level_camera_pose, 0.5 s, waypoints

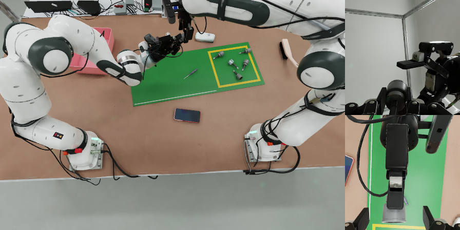R 57 639 604, -5 100 -1, -26 0 96, 76. L 46 653 600, 82 -54 18, -53 -84 -11, 32. Camera 1018, 1 95 31, 100 -1 0
R514660401495600499474500596076 L511663400582446518447416489032

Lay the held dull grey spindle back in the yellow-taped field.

R515660401495600498474500596076 L512663400582446518447416489000
